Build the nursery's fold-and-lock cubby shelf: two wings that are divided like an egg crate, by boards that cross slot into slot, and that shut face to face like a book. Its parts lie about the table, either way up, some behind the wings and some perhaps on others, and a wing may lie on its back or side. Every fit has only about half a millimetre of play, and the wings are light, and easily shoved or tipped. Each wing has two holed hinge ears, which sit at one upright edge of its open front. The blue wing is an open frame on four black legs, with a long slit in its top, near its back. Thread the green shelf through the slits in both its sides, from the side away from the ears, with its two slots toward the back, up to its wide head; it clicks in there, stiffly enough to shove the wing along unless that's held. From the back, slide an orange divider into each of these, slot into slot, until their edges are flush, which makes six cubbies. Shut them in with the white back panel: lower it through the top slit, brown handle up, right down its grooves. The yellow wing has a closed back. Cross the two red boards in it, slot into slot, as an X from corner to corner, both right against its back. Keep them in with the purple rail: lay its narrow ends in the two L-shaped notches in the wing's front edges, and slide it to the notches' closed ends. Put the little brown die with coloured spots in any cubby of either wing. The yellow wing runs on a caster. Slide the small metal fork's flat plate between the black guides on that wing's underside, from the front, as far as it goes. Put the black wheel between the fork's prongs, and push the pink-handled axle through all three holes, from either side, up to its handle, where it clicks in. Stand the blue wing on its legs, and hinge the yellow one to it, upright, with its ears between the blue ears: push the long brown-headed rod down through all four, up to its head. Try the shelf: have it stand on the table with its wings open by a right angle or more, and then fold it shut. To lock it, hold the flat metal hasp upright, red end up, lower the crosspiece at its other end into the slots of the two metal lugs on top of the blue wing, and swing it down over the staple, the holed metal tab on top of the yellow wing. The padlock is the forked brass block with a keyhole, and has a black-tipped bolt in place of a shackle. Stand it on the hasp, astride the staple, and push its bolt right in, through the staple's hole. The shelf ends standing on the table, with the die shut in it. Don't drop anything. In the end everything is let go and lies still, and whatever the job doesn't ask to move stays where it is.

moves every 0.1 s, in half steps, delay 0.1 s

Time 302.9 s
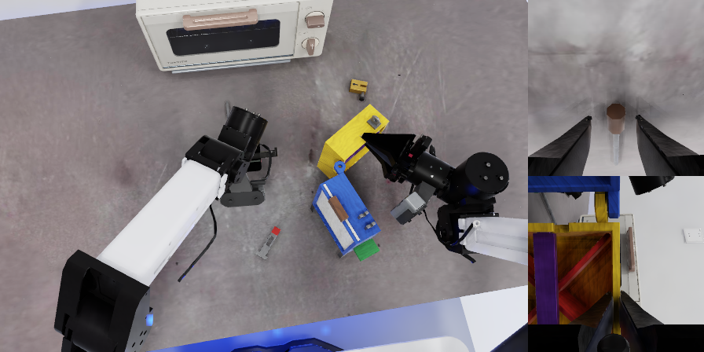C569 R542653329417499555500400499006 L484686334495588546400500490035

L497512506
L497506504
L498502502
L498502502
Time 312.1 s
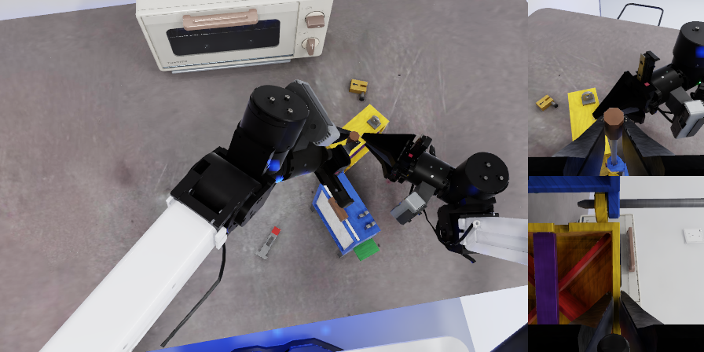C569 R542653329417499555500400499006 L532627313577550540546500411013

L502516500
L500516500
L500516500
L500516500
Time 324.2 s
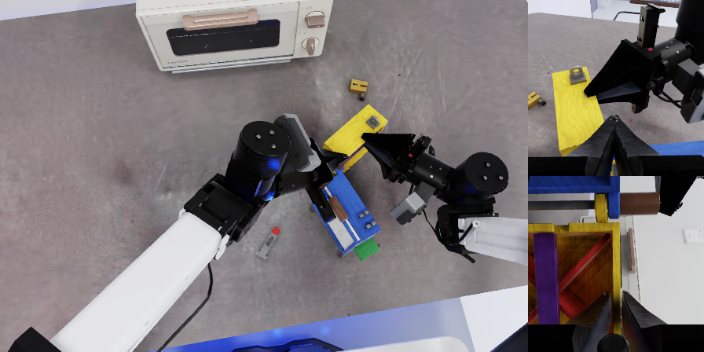C569 R542653328416499555501400500015 L533644313583541538541501409000

L498510498
L498510498
L498510498
L498510498
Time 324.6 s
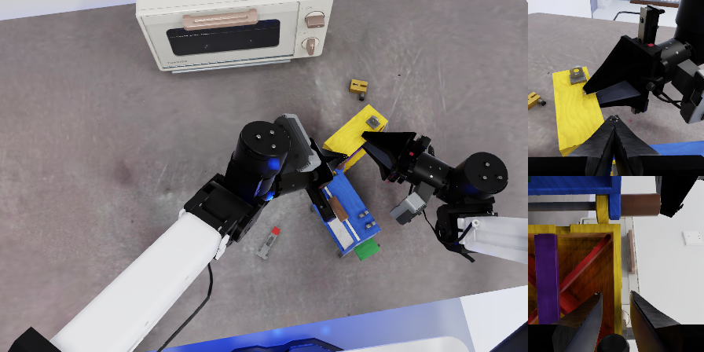C569 R542653328416499554501400499022 L533644313583541538541501409000

R516500488 L498510498
R533500478 L498510498
R547498468494506501500 L498510498
R551494465490510503500 L498510498
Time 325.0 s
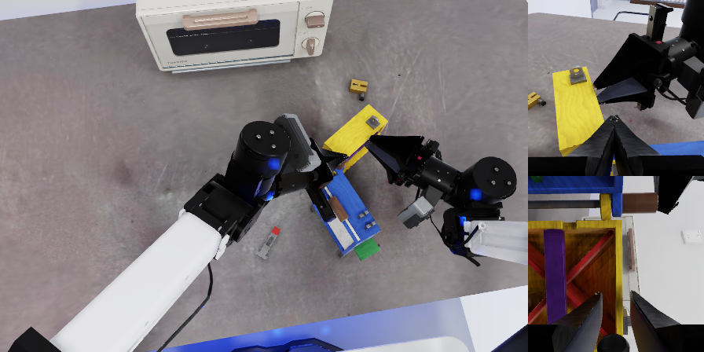C569 R546653326416499555501400500022 L533644313583541538541501409000

R542486473473524508500 L498486498
R530480484456534512500 L498462498
R512476504448542513500 L482462483486488512535
R500484514442546514500 L469460474481476522535
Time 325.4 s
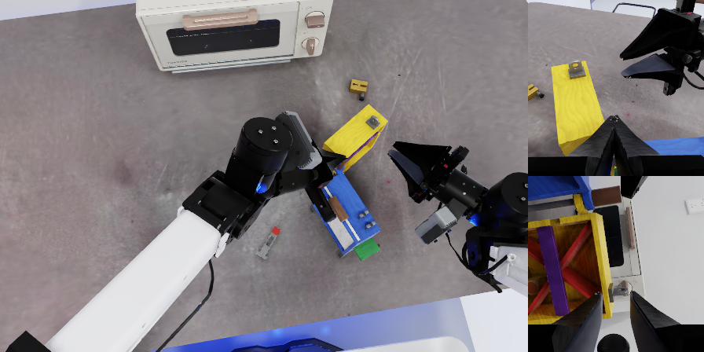C569 R553648322426506567507401516022 L531644312580547537543498410005

R489486521440548514500 L453492463474468531525
R487482524442550514500 L444526456471464534506
R482486526442550514500 L436560453469462536500
R482490526443548514500 L436572453469462536500
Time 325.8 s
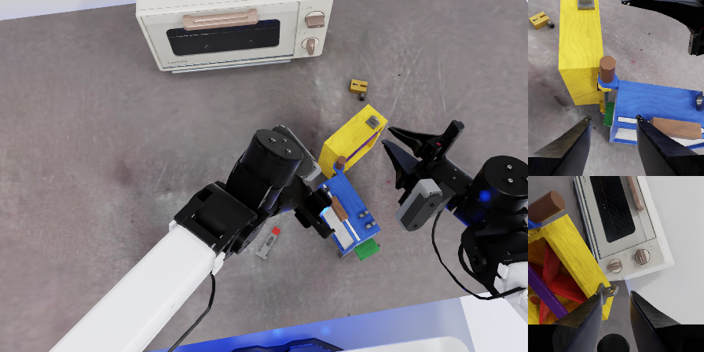C569 R550643326446527580524414545022 L521650303556574538561493421035

R483494524443548514500 L441574460471462534500
R483498524443548514500 L446578466471462532500
R483506522443548514500 L463578479476466525500
R481510520446550513500 L477570489483472520500
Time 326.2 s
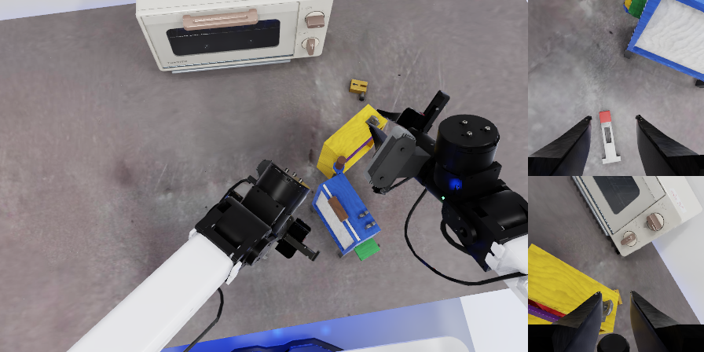C569 R545641331466551579546436561022 L507670292524594526579497439035

R479514517446548513478 L497546504495482507500
R479518517446548513478 L510526514502488500500
R481526518445548515492 L519500523507492493500
R481530518446548513500 L523486523509496491500
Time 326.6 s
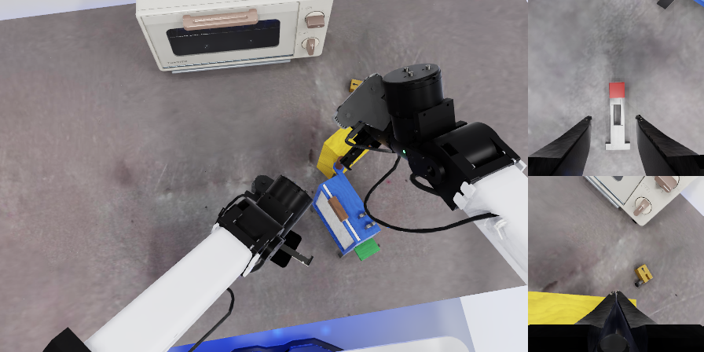C569 R540643336483574564569462562000 L502682289509598517585501448035

R485534518448546513500 L523478523512498489500
R489538521448546513500 L521478521512500489500
R499542524452542512500 L521480521510500489500
R507546523456536510500 L521478521510498489500
